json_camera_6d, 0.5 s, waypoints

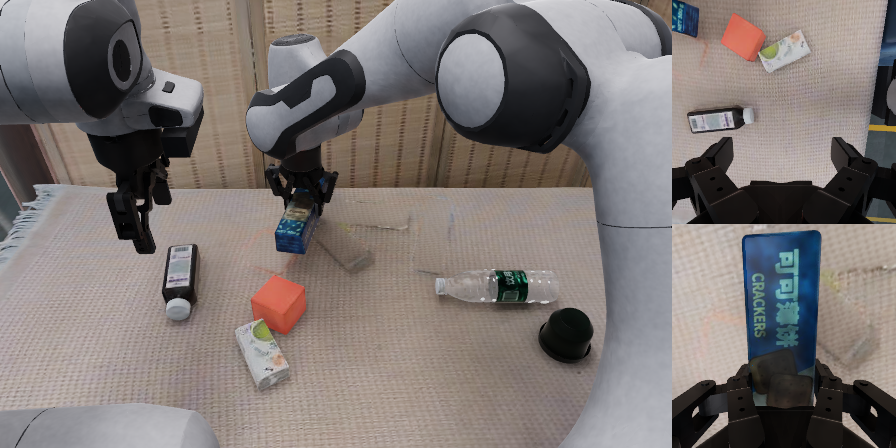R -63 -32 970, 1 76 65, 98 14 -17, 46. L -231 -2 632, -1 74 68, 3 68 -74, 85. Camera 725, 0 -75 -66
{"right": {"position": [-0.063, -0.032, 0.970], "rotation": [0.219, -0.637, 0.739, 0.976, 0.138, -0.171], "gripper": 0.046}, "left": {"position": [-0.231, -0.002, 0.632], "rotation": [0.999, -0.017, 0.030, 0.034, 0.675, -0.737], "gripper": 0.085}}

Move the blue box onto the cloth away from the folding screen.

{"right": {"position": [0.068, 0.050, 0.852], "rotation": [0.220, -0.639, 0.737, 0.976, 0.140, -0.169], "gripper": 0.005}, "left": {"position": [-0.231, -0.002, 0.632], "rotation": [0.999, -0.017, 0.030, 0.034, 0.675, -0.737], "gripper": 0.085}}
